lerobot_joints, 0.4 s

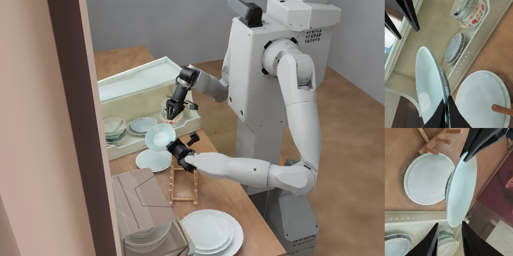R joints -2 -23 23 137 71 -1 93, 423 -85 230, 50 25 -83, 64 53 55, 27. L joints 10 42 -37 -106 -14 -36 36, 447 13 158, 6 -98 -21, -54 14 -83, 4. Camera 887 1500 1299, -28 -78 -56, -94 34 0
{"right_j1.pos": -1.9, "right_j2.pos": -23.2, "right_j3.pos": 22.6, "right_j4.pos": 137.1, "right_j5.pos": 70.8, "right_j6.pos": -0.8, "right_j7.pos": 92.8, "right_grip.pos": 30, "left_j1.pos": 9.8, "left_j2.pos": 41.9, "left_j3.pos": -36.5, "left_j4.pos": -106.0, "left_j5.pos": -13.7, "left_j6.pos": -35.8, "left_j7.pos": 35.9, "left_grip.pos": 4}

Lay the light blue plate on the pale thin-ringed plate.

{"right_j1.pos": -1.8, "right_j2.pos": -23.2, "right_j3.pos": 22.8, "right_j4.pos": 136.9, "right_j5.pos": 71.0, "right_j6.pos": -0.8, "right_j7.pos": 92.9, "right_grip.pos": 31, "left_j1.pos": 9.7, "left_j2.pos": 41.8, "left_j3.pos": -36.3, "left_j4.pos": -106.2, "left_j5.pos": -13.6, "left_j6.pos": -36.0, "left_j7.pos": 35.5, "left_grip.pos": 0}
